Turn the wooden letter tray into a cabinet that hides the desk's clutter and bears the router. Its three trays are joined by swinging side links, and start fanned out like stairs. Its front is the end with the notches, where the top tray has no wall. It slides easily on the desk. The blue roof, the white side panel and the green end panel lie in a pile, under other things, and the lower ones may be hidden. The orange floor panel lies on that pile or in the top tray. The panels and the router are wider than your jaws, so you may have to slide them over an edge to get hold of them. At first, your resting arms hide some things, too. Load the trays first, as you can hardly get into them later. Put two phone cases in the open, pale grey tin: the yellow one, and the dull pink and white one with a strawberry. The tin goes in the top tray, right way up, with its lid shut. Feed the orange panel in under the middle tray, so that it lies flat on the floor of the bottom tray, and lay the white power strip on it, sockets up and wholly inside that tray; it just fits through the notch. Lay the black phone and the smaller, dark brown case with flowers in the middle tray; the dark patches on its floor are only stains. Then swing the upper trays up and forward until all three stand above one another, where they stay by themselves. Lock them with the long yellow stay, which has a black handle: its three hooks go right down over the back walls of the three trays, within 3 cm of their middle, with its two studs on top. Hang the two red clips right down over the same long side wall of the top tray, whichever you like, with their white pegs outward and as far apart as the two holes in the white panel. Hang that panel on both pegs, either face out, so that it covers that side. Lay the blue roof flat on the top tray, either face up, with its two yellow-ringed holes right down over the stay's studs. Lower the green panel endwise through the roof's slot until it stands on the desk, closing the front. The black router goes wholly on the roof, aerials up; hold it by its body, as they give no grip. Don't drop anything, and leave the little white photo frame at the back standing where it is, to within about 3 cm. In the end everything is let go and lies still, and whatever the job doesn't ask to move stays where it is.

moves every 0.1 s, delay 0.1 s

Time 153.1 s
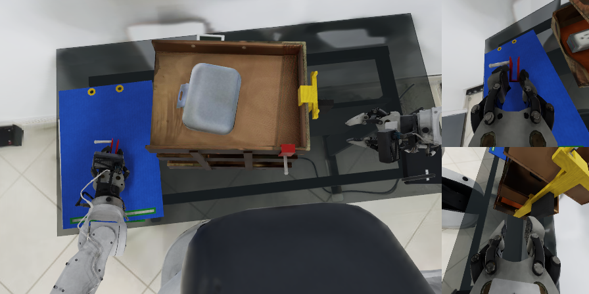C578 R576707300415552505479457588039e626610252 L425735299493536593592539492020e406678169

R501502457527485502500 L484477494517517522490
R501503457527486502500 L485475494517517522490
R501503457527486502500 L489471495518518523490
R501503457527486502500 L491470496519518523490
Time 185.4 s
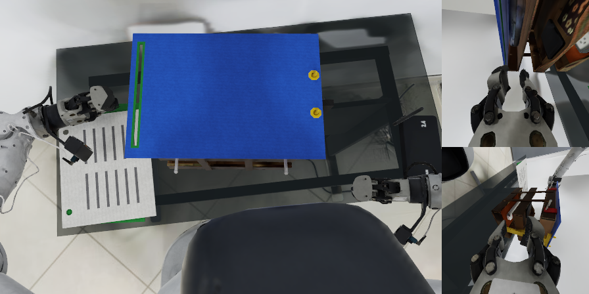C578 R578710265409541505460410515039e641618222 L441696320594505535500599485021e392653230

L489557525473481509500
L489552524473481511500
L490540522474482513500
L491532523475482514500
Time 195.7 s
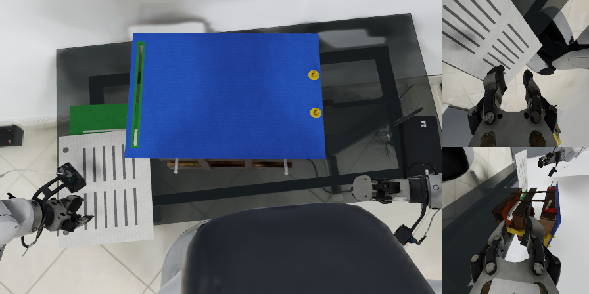C578 R578710265409541505460410515039e641618222 L415731252541591509576472441036e385640174

L509502479502470482500
L508504480502471481500e528506456
L506507481502471481500e529503461
L503511478501470481500
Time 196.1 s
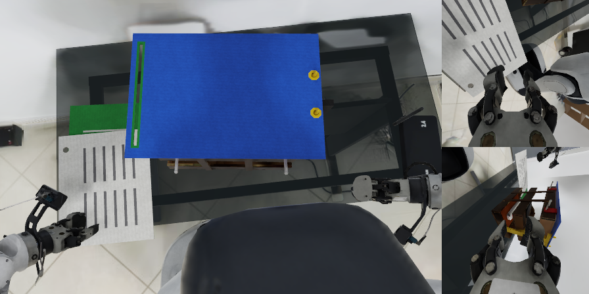C578 R578710265409541505460410515039e641618222 L419731246554577533584452473036e397646154

L505513477502470480500
L506514478502471480500
L508517477502471480500
L509518477502471480500
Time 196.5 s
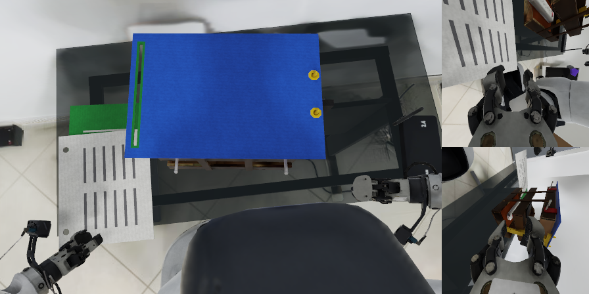C578 R578710265409541505460410515039e641618222 L421735239554560559572431504036e411649141

L513521476502470480500e541511480
L515523476503470481500
L519528475503470481500
L521531476503470482500
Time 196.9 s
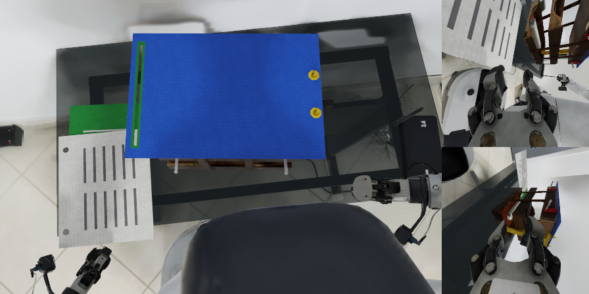C578 R578710265409541505460410515039e641618222 L426743230539543582544414525036e428654134

L522536487504470482500
L521541496505470481500
L515535512505478485500
L510529522504486490500
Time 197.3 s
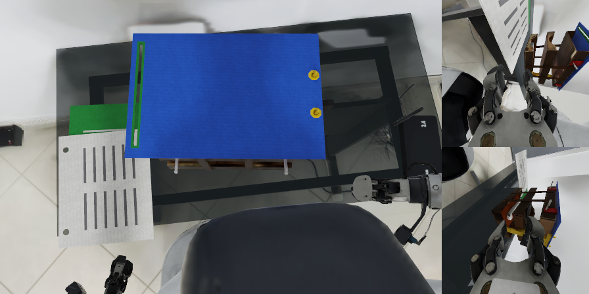C578 R578710265409541505460410515039e641618222 L432757226512532594509405531036e446665134

L503513518503493496500e514522513
L502504508502498499500e510509506
hold
L498500501
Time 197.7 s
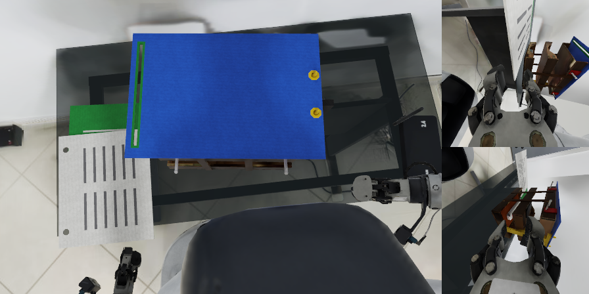C578 R578710265409541505460410515039e641618222 L434762231505528596501404528036e451673139

hold
hold
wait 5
L500502509
L501504517
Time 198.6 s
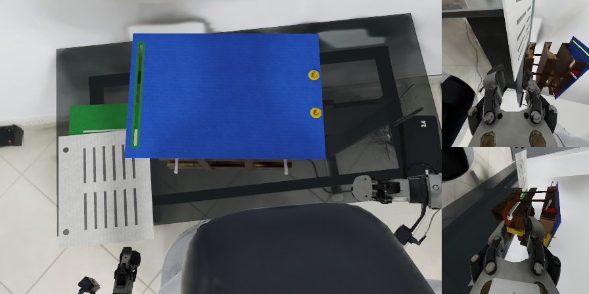C578 R578710265409541505460410515039e641618222 L434762231505528596501404528036e451673139

L501504521
L501504521
L501505519
L502505517
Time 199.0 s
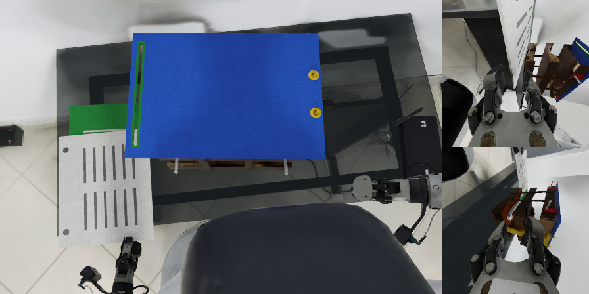C578 R578710265409541505460410515039e641618222 L434764239505527596502404527036e452677142

L502504513e507508507
L502503512e508507506
L499502507
L499501503
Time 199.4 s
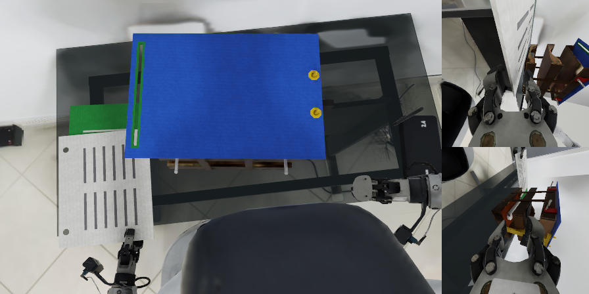C578 R578710265409541505460410515039e641618222 L434765244505527596501404527036e453680145

hold
hold
L500500499499500500464
L500500499499500500464
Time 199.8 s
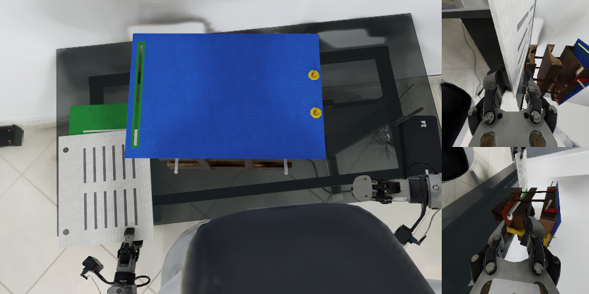C578 R578710265409541505460410515039e641618222 L434766244505528596501404528030e453680145

L500499500500500500477
L500501498499500500492
L500501498499500500492
L500502498499500500492
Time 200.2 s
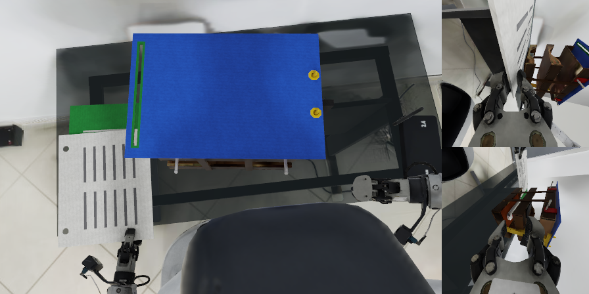C578 R578710265409541505460410515039e641618222 L434765244505527596502404527009e453680145

L500502498
L500502498
L500502498
L500502498
L500502498
L500501498
L500501498
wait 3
L500494499502499498492
L500488499505499497492
L501482501506500498492
L501480503506501499492
L501476503507501502493
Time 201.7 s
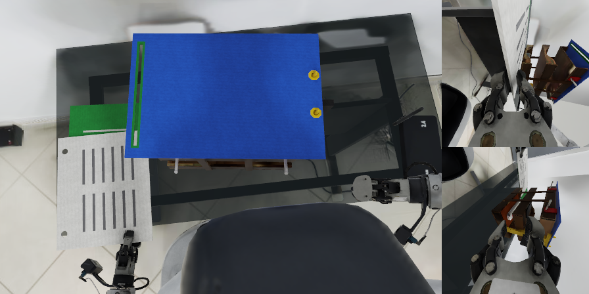C578 R578710265409541505460410515039e641618222 L434761243504523597499403523007e454679144

L501475503507501504494e511495496
L499476502505501510495e517494496
L497477502504502515495
L495477502504502520496
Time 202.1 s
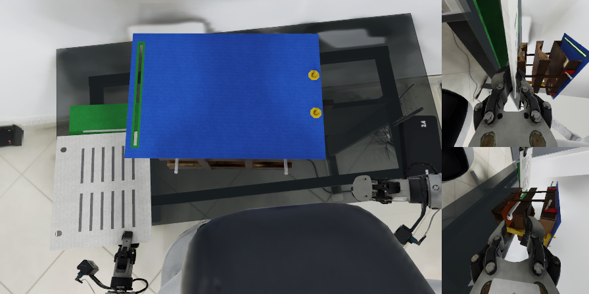C578 R578710265409541505460410515039e641618222 L434753243505518598509402518004e458676142

L494478502503502523496
L493478503503502524496
L492479503503503524496
L490480502503503524497e508493497
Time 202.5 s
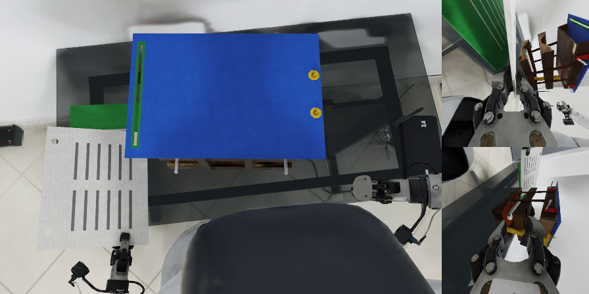C578 R578710265409541505460410515039e641618222 L433747242504520598541410517004e466674141

L490480502502503524497e502492495
L492482501501506524497
L491483501502506524497
L489483501502505524497
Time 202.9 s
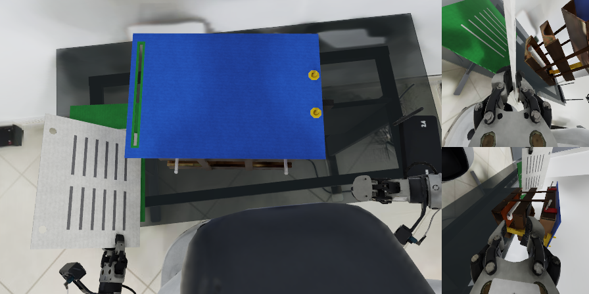C578 R578710265409541505460410515039e641618222 L430743241504523597571431514004e469671140

L489483503502505523497e490492492
L488483503502507523497e477488486
L493486500501510523497
L492487500501509522497
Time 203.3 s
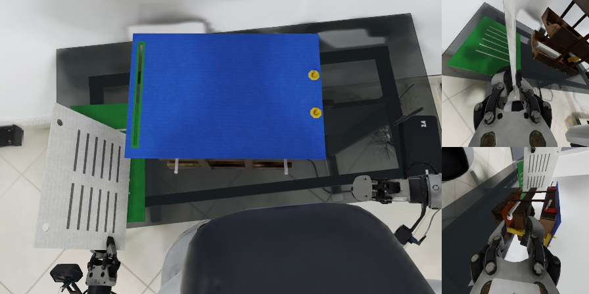C578 R578710265409541505460410515039e641618222 L425738240504526597591460507004e467668138

L489486500501508523497e475487488
L489486500501509523497e471484487
L495488499500511522497
L498491502501506512497
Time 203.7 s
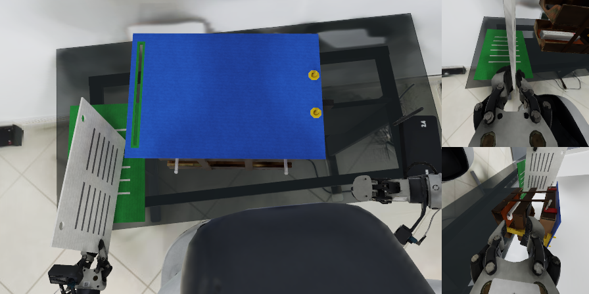C578 R578710265409541505460410515039e641618222 L420735239505529595600493496004e460664134

L500493503502502503497
L502495504
L502496503
L502497503
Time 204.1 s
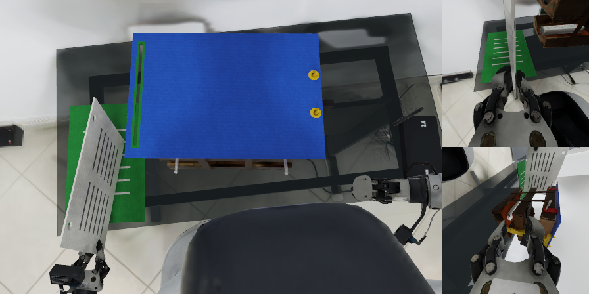C578 R578710265409541505460410515039e641618222 L420734238506529595600501493004e457662133

L502497503
L502496503
L502496503
L502497503
L502497504
L502496504
L502496504
L502497503
L502497504
L502497504
L502496504
L502496504
L502497503
L502497503
L502497504
L502496504
L502496504
L502497503
L502497503
L502497504
L489487489501505499497
L476477473501508500497
L466475463499509502497
L467476463499509502497e456463490
L467475464499509501497e452460494
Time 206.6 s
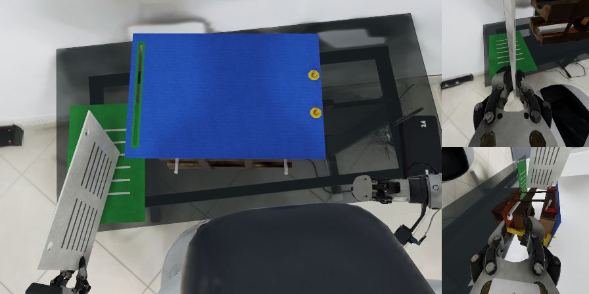C578 R578710265409541505460410515039e641618222 L411726227515529595599502483004e448655130

L470478462498510501497
L473478466498510501497
L475479470498510502497e462467507
L482480477499511502497e462467510
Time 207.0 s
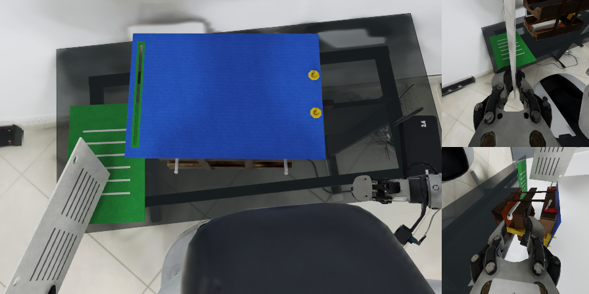C578 R578710265409541505460410515039e641618222 L400717213527531591595505470004e433641129

L489483481498512502497
L497485489497513502497
L501485495497514503497
L509487503498516503497e476475514
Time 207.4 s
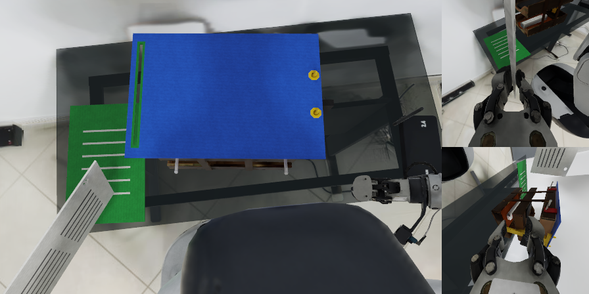C578 R578710265409541505460410515039e641618222 L397710205541536584588508454004e421630132

L515488508498516503497e478475515
L526490516497518503497
L532492521496519504497
L539494528497520503497
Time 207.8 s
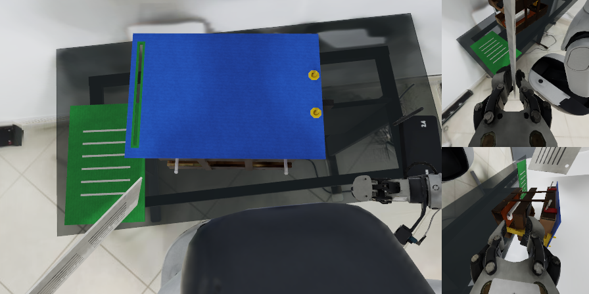C578 R578710265409541505460410515039e641618222 L405707209559544568572510431004e412622138

L542496531497521503497
L543498533498520501497e474491523
L542500534498519500497e469494529
L542505532497518498497
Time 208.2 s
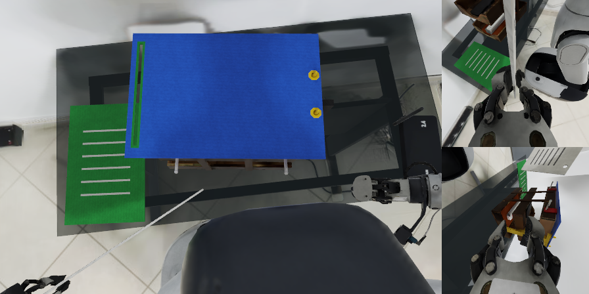C578 R578710265409541505460410515039e641618222 L418707219571549551553510416004e406619143

L540506533499517496497
L538509534500515494497
L538512534500513492497e463515555
L537517536499512490497e463516572
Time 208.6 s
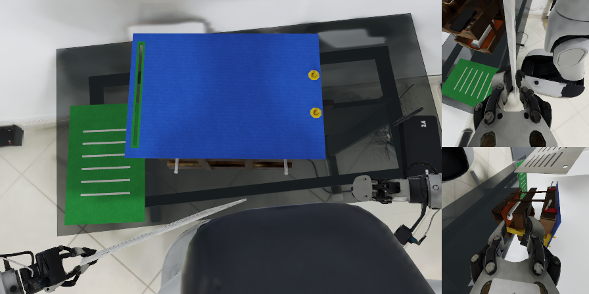C578 R578710265409541505460410515039e641618222 L433711232582546534534507406004e392624159

L537522534498513489497
L537526535498513489497
L538526536498512489497
L538528531498511490497
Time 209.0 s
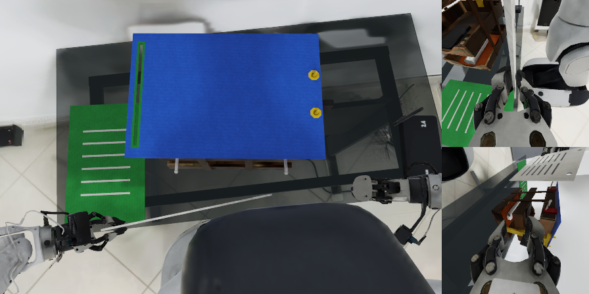C578 R578710265409541505460410515039e641618222 L447719248593532520520504402004e381632191

L537528525498510491497
L535528520498509493497
L534526519499507494497
L537526518499506495497
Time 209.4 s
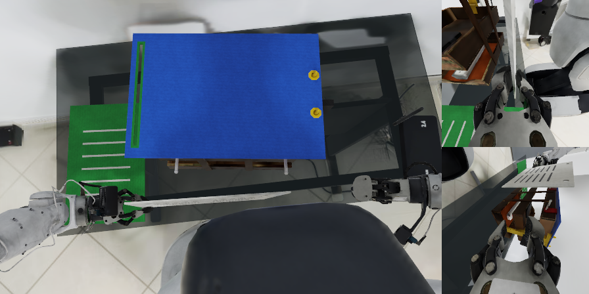C578 R578710265409541505460410515039e641618222 L463731260598521507506502400004e388646224

L539527518499506495497
L531521518499504496497e527534522
L520515518499503497497e521527513
L509508518
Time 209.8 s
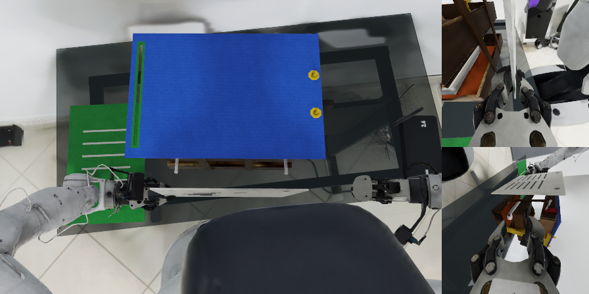C578 R578710265409541505460410515039e641618222 L474740267599516500500501400004e397657235

L505504519
L502501512
L502499505
L502498501
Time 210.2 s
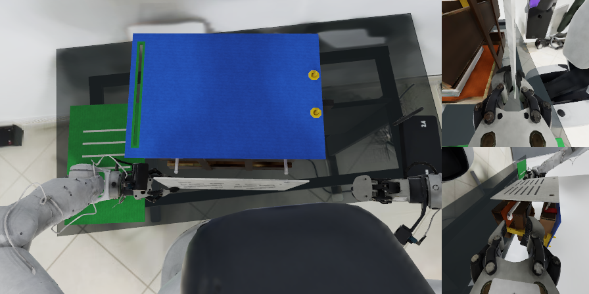C578 R578710265409541505460410515039e641618222 L475742271599516500500501400004e401661238

L502497501
L502497501
L501498501
L501498501
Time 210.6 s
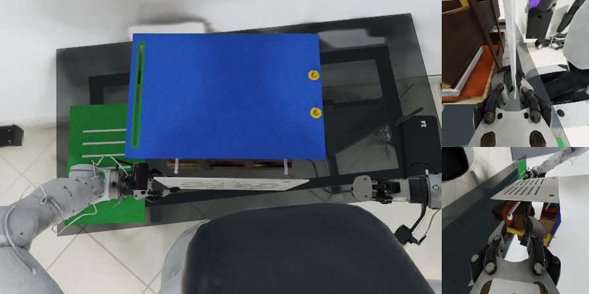C578 R578710265409541505460410515039e641618222 L475742271599515500500501400004e401661238

L501498501
L501498501
L501498501
L501498501
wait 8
L501502501
L503503503500500499497
L503504504
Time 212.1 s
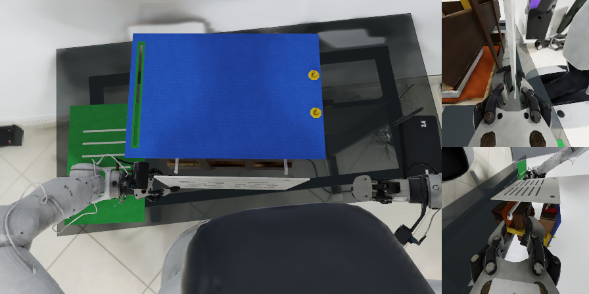C578 R578710265409541505460410515039e641618222 L476741272599514500500501400004e401661238

L502504504
L500503504
L500501505
L500501505
